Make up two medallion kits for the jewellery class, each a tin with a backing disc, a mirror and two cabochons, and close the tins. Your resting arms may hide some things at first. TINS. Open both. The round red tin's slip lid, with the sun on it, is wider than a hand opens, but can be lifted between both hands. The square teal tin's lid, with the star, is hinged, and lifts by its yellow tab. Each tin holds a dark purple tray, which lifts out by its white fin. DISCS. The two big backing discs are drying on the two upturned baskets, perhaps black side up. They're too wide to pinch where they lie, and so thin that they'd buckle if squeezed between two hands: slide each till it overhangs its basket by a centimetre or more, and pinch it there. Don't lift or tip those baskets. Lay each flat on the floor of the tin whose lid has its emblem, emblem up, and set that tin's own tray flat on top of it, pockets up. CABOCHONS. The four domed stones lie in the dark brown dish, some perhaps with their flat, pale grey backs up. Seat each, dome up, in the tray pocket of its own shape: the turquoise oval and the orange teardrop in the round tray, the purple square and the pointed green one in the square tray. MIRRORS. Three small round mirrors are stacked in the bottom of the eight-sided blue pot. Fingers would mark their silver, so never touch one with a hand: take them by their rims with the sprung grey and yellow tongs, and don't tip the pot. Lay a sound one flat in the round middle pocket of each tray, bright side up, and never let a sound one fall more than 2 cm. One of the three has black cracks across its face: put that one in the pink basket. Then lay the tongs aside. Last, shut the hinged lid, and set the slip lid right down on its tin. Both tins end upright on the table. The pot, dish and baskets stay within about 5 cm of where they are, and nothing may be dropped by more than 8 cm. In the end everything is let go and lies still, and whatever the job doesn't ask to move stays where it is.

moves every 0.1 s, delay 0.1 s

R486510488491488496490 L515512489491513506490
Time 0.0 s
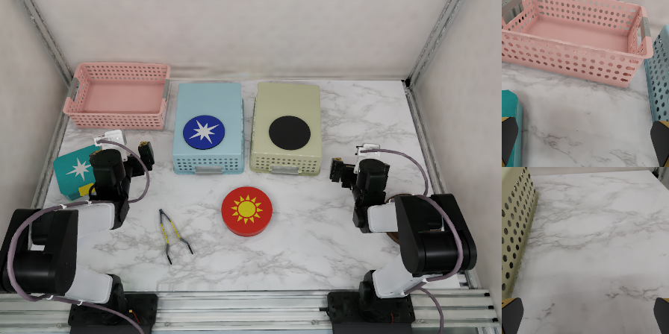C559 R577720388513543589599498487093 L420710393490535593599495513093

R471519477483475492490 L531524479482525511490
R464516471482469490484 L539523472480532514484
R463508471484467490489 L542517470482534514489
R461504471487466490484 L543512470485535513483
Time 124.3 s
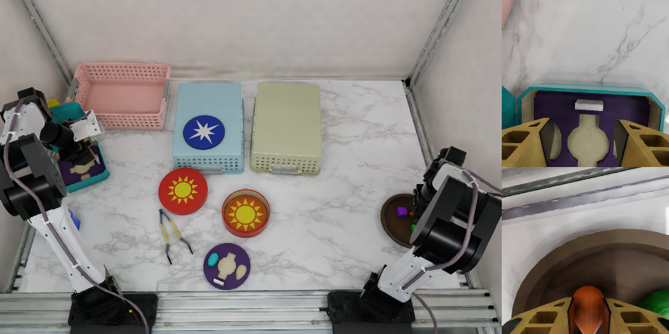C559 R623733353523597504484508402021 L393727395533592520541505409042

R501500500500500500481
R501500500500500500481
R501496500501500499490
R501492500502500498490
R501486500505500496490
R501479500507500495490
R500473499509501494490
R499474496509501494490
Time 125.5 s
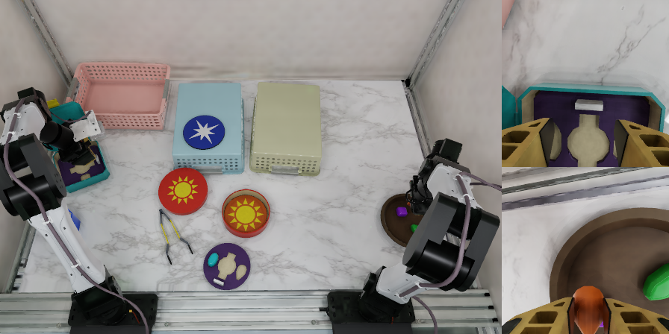C559 R617724358527595515494517402021 L393727395533592520541505409042

R445496524500488502490
R445496522500489502490
R444496517500489502490
R442497513499490502490
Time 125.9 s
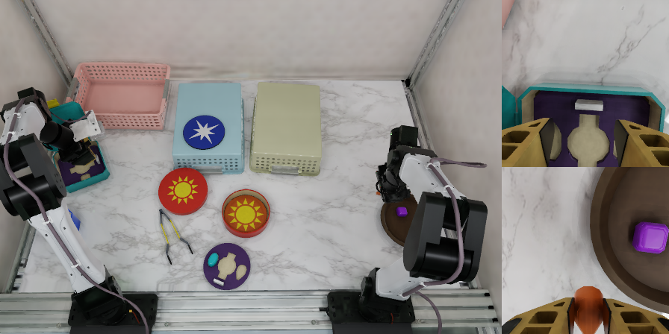C559 R596724367521596519515516402021 L393727395533592520541505409042

R441497508499490502490
R440498505499490502490
R440498499498489501490
R440498496498489501490
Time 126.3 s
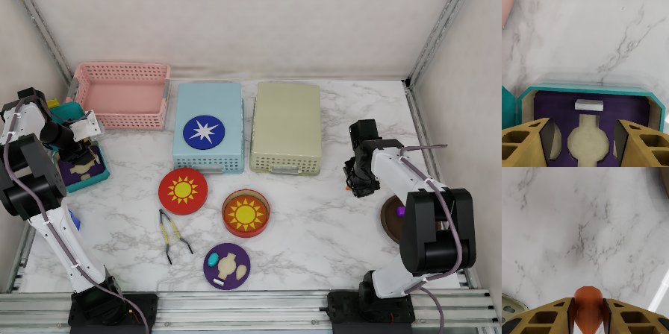C559 R575723371515597521532515407021 L393727395533592520541505409042

R440497491498489501490
R440497487498490501490
R442498481498490500490
R443498477498490500490
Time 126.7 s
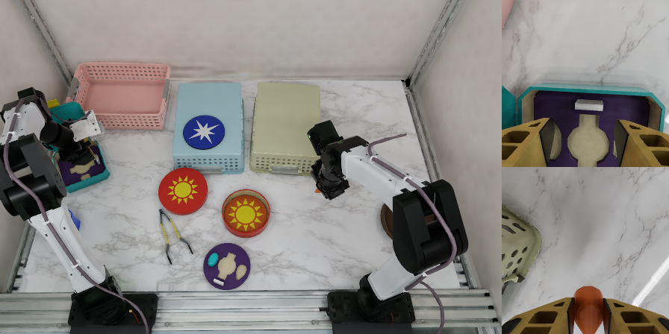C559 R553722369509597521549514414021 L393727395533592520541505409042

R445498472498489499490
R447498470498489499490
R449498466498489499490
R452498463498490499490
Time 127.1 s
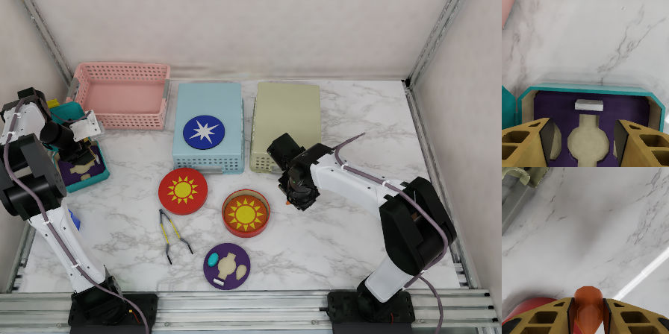C559 R532721360505598521565513425021 L393727395533592520541505409042

R455498458498490498490
R457498455499490498490
R461499451499490498490
R465499449499490497490
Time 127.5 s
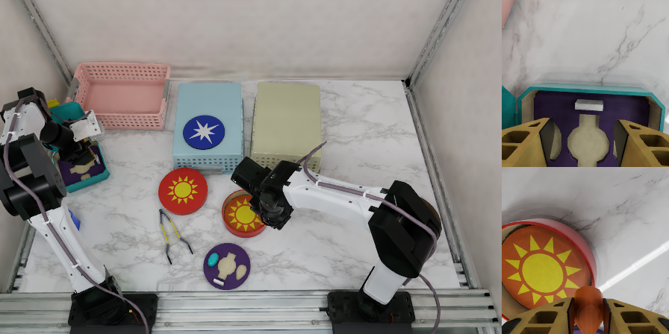C559 R514721346501598519578511438021 L393727395533592520541505409042

R469499447499490497490
R471498445500489498490
R476502449500490498490
R480506454501491499490
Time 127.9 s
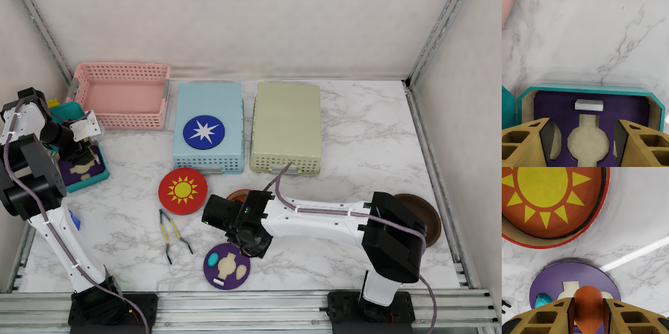C559 R500720327498598518588510454021 L393727395533592520541505409042

R489518473501496499490
R495527488
R501527499502504500490
R506525501501504499490
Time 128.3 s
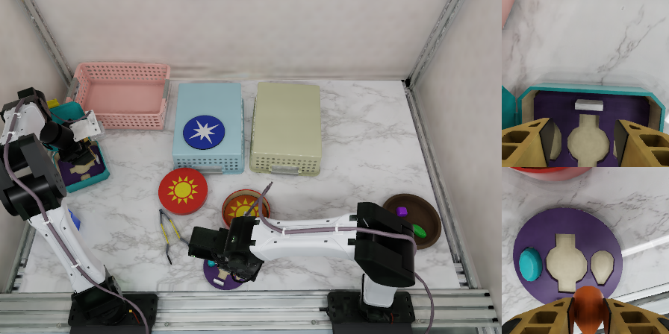C559 R495724317498599517592508463021 L393727395533592520541505409042

R505515502502504499490
R503509503502504500490
R503508503502504500490
R503507503502503500490
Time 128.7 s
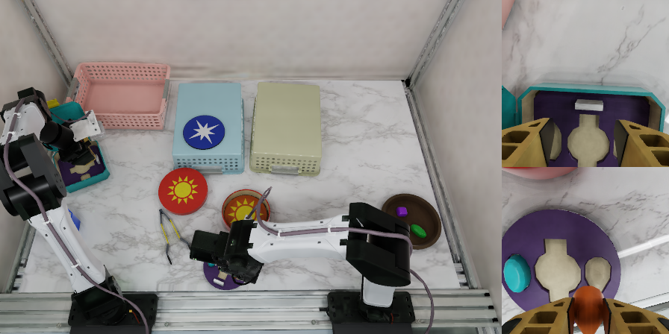C559 R496727316499599517592508462021 L393727395533592520541505409042

R504507503502503500490
R504507503502503500490
R504506503502503499490
R502503503
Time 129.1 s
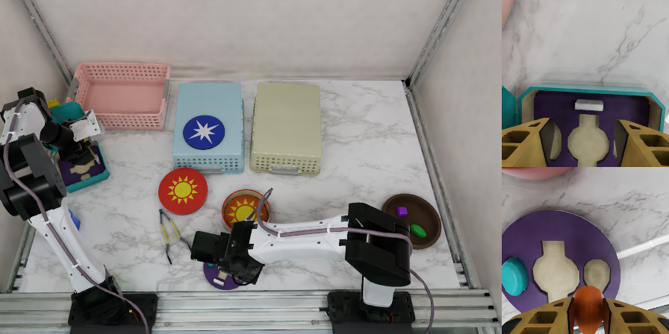C559 R497729317499599517592508461021 L393727395533592520541505409042

R501501503
hold
hold
hold
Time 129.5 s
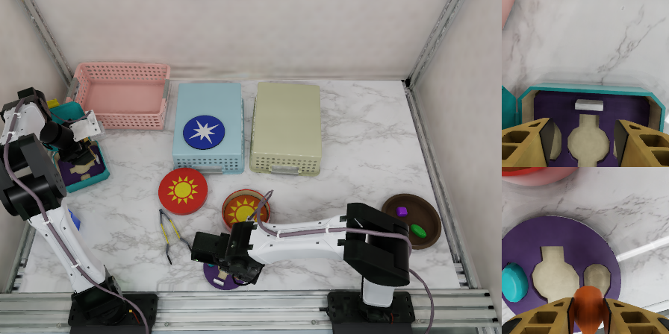C559 R497729317499598518591508459021 L393727395533592520541505409042

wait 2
R501501501497500500490
R501502503495499500490
R501504502494499500490
R501507501493498499490
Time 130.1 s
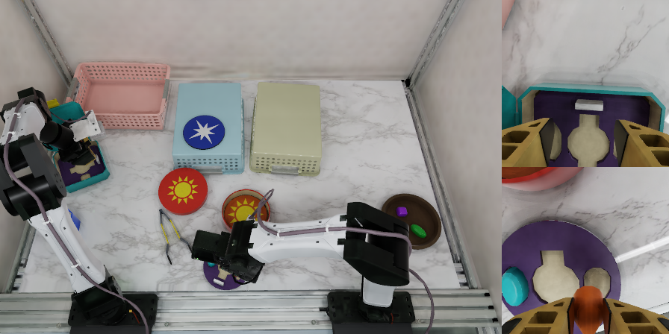C559 R497729318500598518590508458021 L393727395533592520541505409042

R501511496493497498490
R502514494493496496490
R501512493494496497490
R501510494494497498490
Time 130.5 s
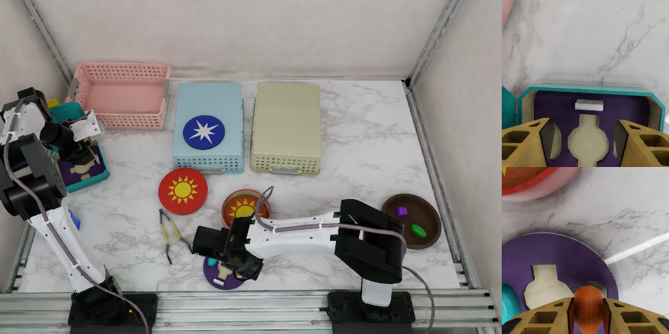C559 R499733319504599516590504457021 L393727395533592520541505409042

R499505494495497499490
R499503495495497500490
R499502495496497500490
R498501495496497501490
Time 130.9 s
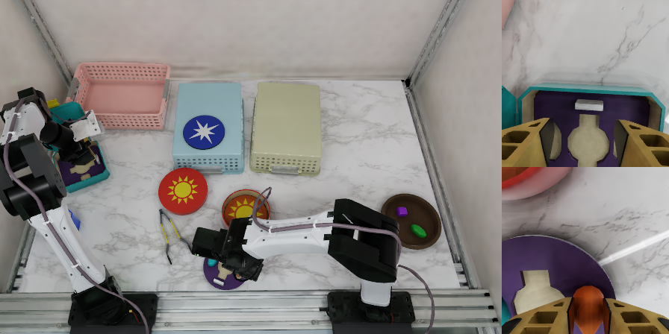C559 R499734319505599515590502457021 L393727395533592520541505409042

R498501495496497501490
R498501495496497500490
R499500496496498500490
R499500497497498500490
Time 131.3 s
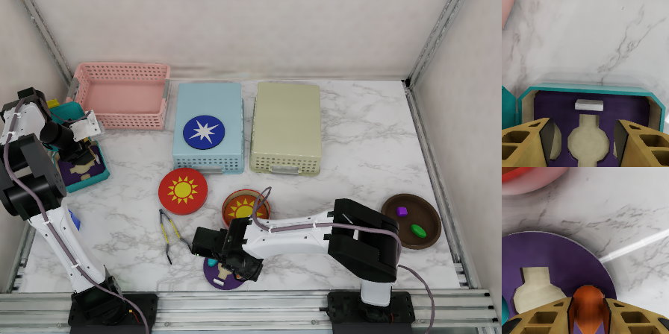C559 R499735319505599513591501458021 L393727395533592520541505409042

R499499498
hold
hold
hold
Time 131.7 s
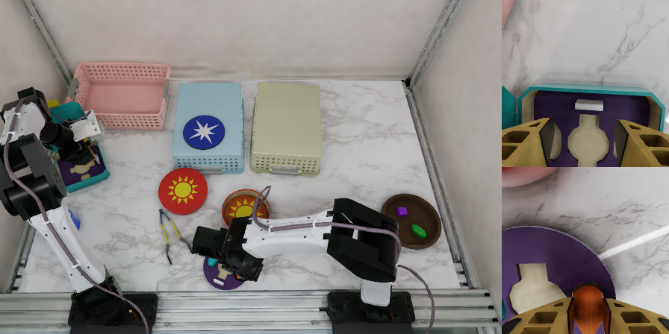C559 R499735318504599511591500460021 L393727395533592520541505409042

hold
R500498501
R499497502501501501490
R499497502
R500497502
R499497502
R499497502
R500497502
R499497502
R499497502
R499497501
R499497501
R499497501
R499497501
R499497501
R499497501
R499497501
R499497501
R500498501
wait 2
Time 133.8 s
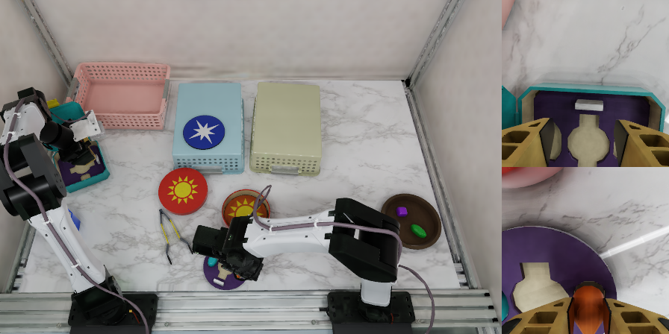C559 R498734318504599511591501459021 L393727395533592520541505409042

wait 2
R501501500500500499514
R500501500500500499510
R500501500500500499508
hold
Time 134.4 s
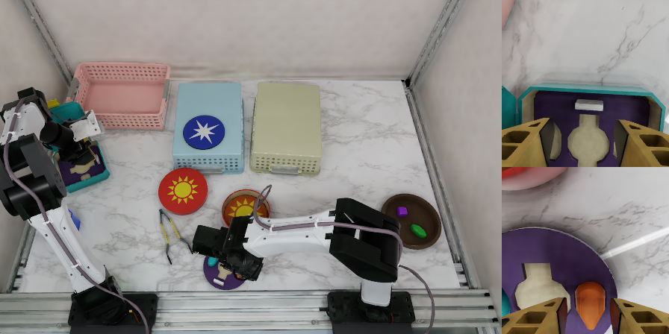C559 R498734319503599512591502459031 L393727395533592520541505409042

hold
R502502499
R502502499
R503502499
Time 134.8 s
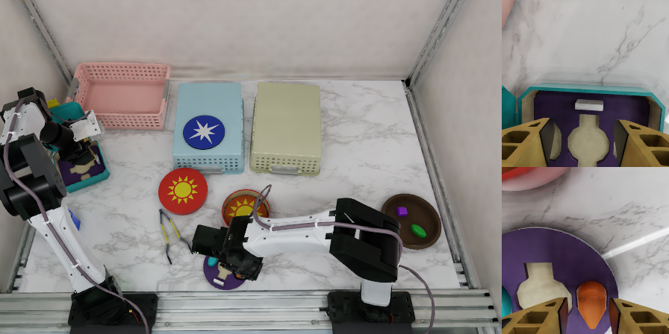C559 R498734319503599512591502459031 L393727395533592520541505409042

R505502498
R506502498
R507502497
R509502497
R510502496
R510502497
R509502498
R507502498
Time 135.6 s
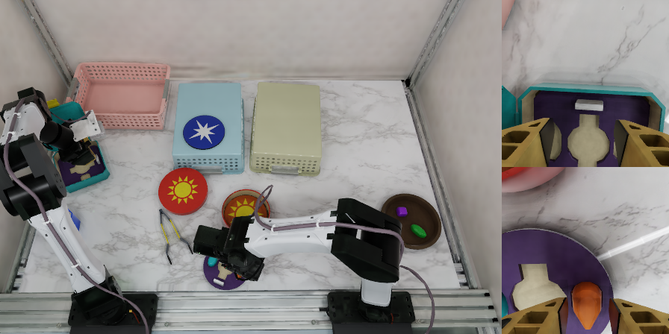C559 R499734318504599512591501459031 L393727395533592520541505409042

R507502498
R507502498
R507502498
R505502499
hold
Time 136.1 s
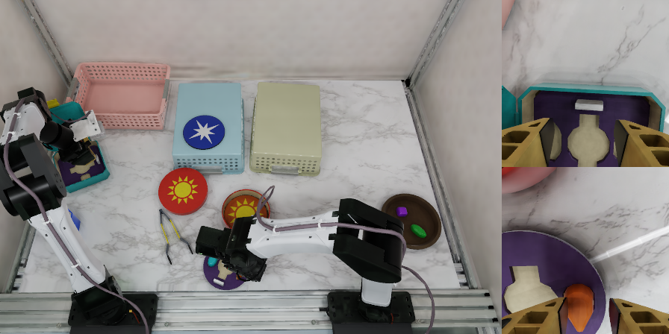C559 R501734318505599511591500459031 L393727395533592520541505409042

hold
hold
hold
hold
R498498500500500501506
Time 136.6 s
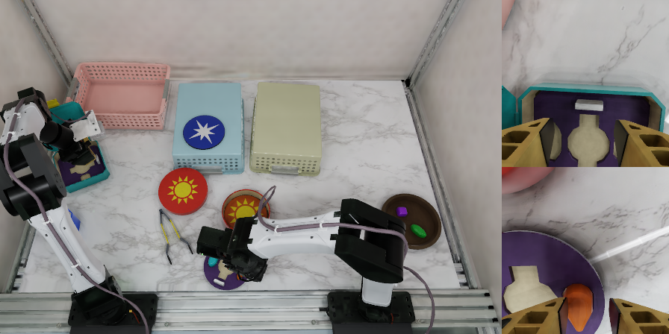C559 R501734318504599512591501459031 L393727395533592520541505409042

R496495501500500502506
R496485501501496505500
R496475500501492508500
R494477497500476506500
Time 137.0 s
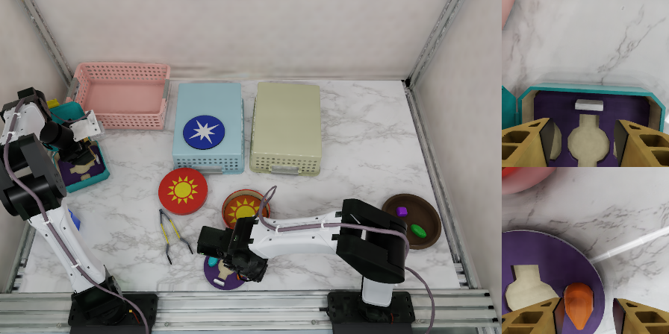C559 R501732318502599512591503459036 L393727395533592520541505409042

R492486495498461502500
R492497493497453498500
R491500491495451498500
R490499490494451499500
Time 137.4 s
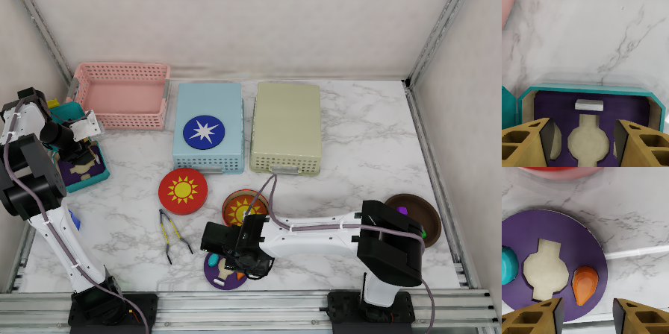C559 R499728318495599513599506488036 L393727395533592520541505409042

R488499491494452499500
R486498491494452500500
R485498491495452501500
R486499491495451502500
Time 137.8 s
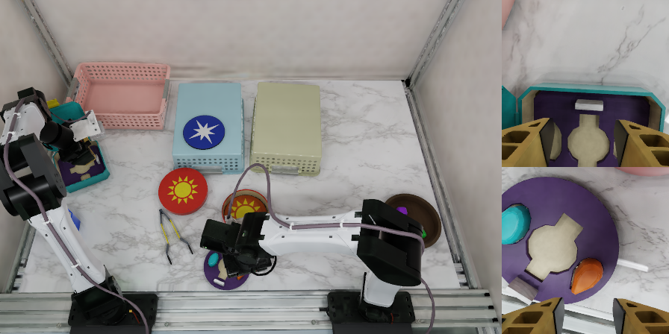C559 R497727316492599508595505531036 L393727395533592520541505409042

R486500490495451502500
R485500491495451503500
R484499491495452504500
R484499491495452505500
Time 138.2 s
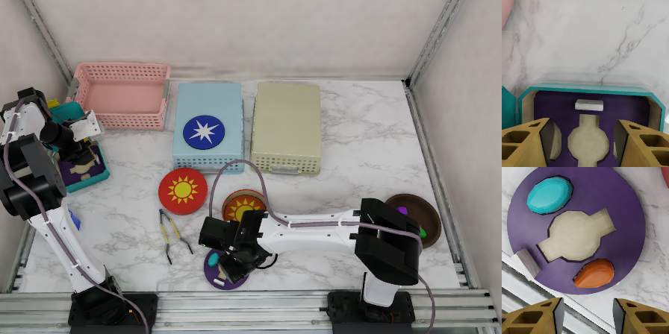C559 R495727313489599504573505568036 L393727395533592520541505409042

R484498491495452506500
R484498491495452506500
R483498491495452507500
R483498490496451508500
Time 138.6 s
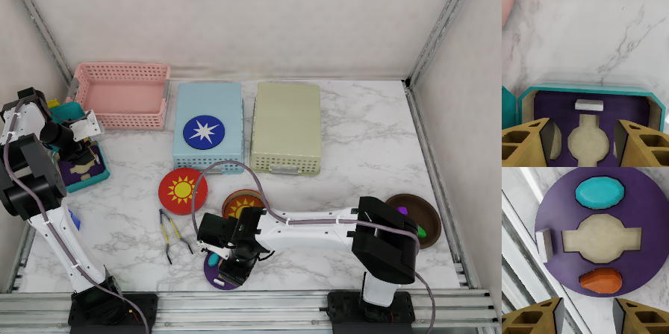C559 R493726311486599497539508592036 L393727395533592520541505409042

R483497490496451509500
R484497490496452510505
R483496490496452511505
R483496490496452511500
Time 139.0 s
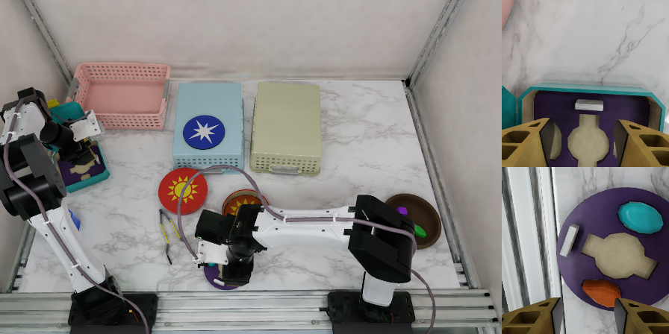C559 R491726309483598491496508600039 L393727395533592520541505409042

R482496490496452512500
R482496490496452513500
R484496490496453514500
R484496490497453514500
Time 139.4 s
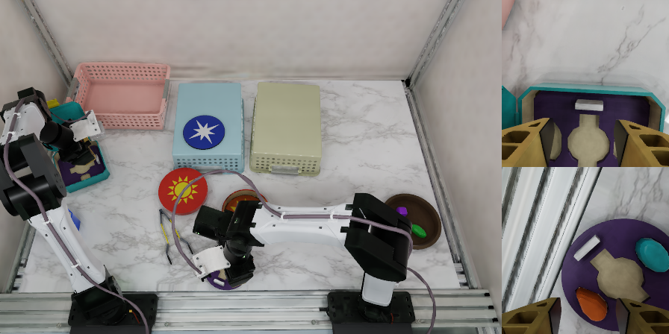C559 R490725308480597484455505589040 L393727395533592520541505409042

R484496489497453515500
R484496490497454516500
R484496490497455516500
R482499491496463514500
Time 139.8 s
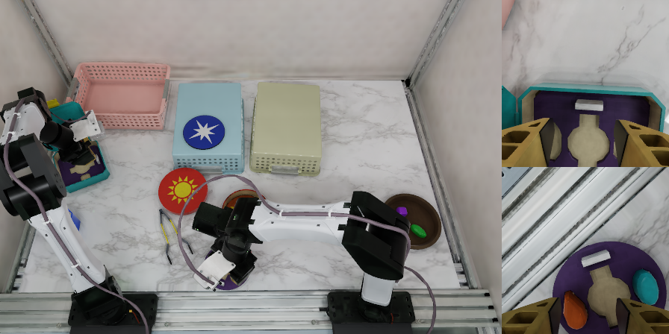C559 R489724306478595478423497563040 L393727395533592520541505409042

R480501490496470513500
R484504490494482509500
R486504492494491506500
R486503493494495505500
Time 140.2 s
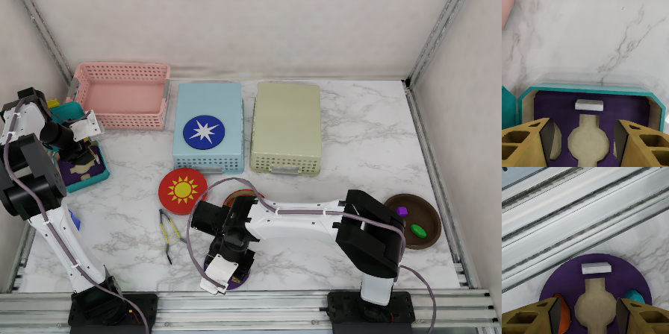C559 R489725306478594473410491543040 L393727395533592520541505409042

R487503494494496504500
R487502494494496504500
R487501494494497504500
R487501494494497504500
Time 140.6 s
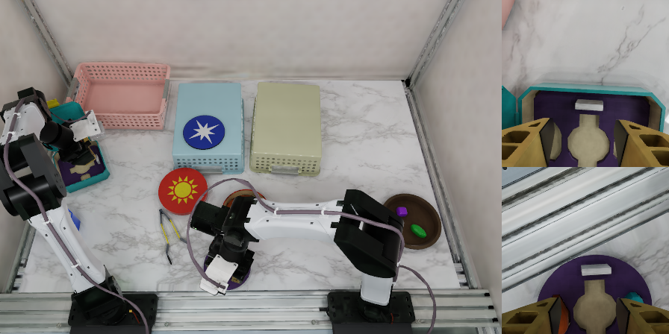C559 R489726306478594473410491542040 L393727395533592520541505409042

R487500494494497505500
R488499495495497505500
R490496496496498504500
R493496498498499503500
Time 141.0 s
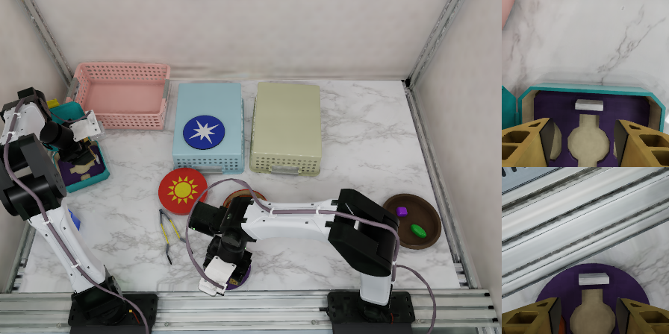C559 R487727305477592469409491541040 L393727395533592520541505409042

R496498499
hold
hold
R501501500
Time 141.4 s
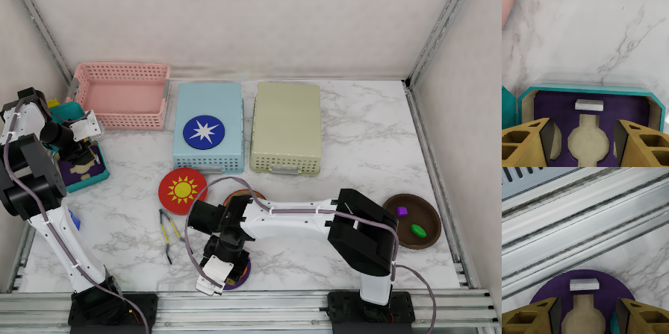C559 R485726304475591467409489540040 L393727395533592520541505409042

R501501500
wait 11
R501508500499500498500
R501515500499500496500
R501521500498500494500
R499521500498500494500
R497515501499500496500
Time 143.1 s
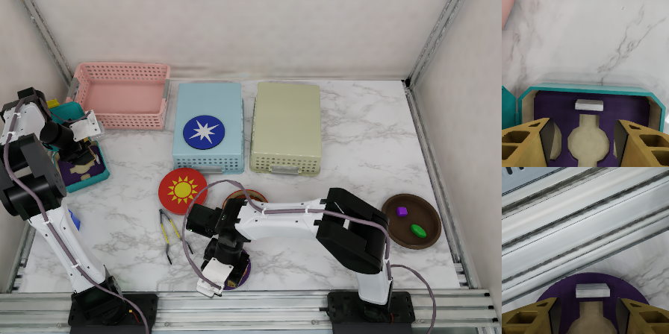C559 R486731304480592465409496540040 L393727395533592520541505409042

R497510501
R498504502
R497501502
R498500501
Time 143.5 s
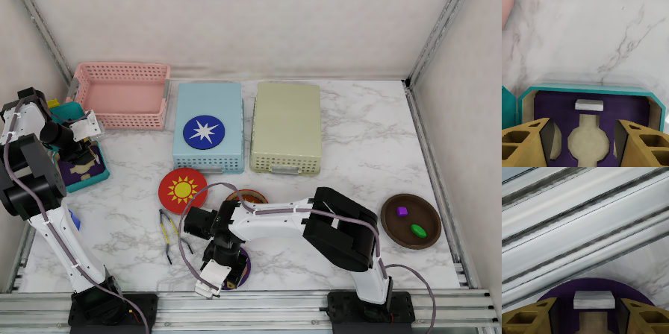C559 R486734304483592464408499540040 L393727395533592520541505409042

R498500501
R498500501
R498500502
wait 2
R499500501500500500460
R499500500500500499460
R500500500500500499476
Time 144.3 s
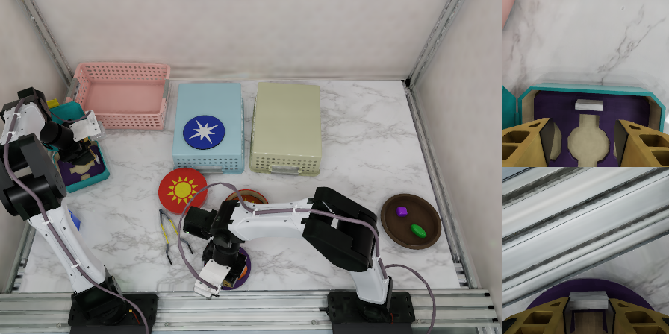C559 R485734304483592464408498540026 L393727395533592520541505409042

R501500500500500499476
R502500500500500499476
R502496500500500500490
R502492499500500501490
R502486499501500503490
R502481499501500504490
R504476499502500505490
R506472498502500506490
